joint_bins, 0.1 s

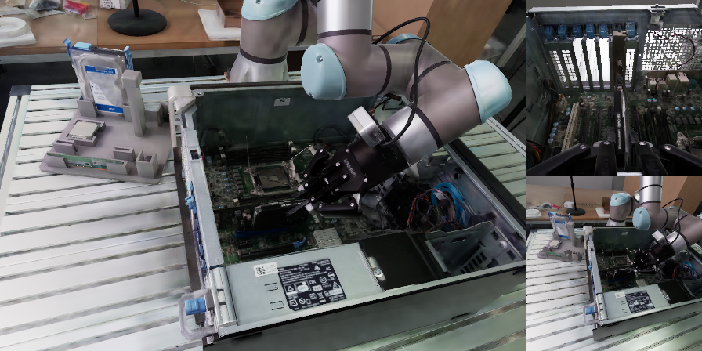R joints 87 -72 128 -149 -139 -89, 451 -89 93, -1 -76 -65, -100 5 -4, 16. Camera 737 -292 512, -62 30 -72, 30 94 13

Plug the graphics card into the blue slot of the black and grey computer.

128 128 128 128 128 128 0
